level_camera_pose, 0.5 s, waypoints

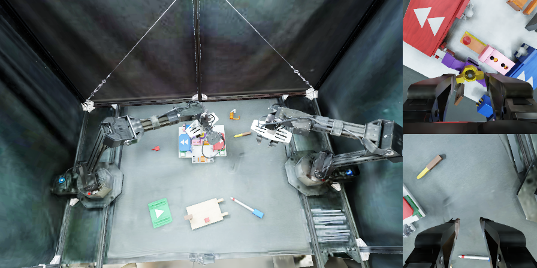R 245 884 379, 0 100 -1, 90 0 -43, 28. L -17 979 476, 0 100 0, -82 0 -58, 37. Camera 1036, -2 90 43, 100 2 0
R561721345500600499590500457028 L496745369500600500418500442037

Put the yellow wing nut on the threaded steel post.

L495745369501600500410501543000
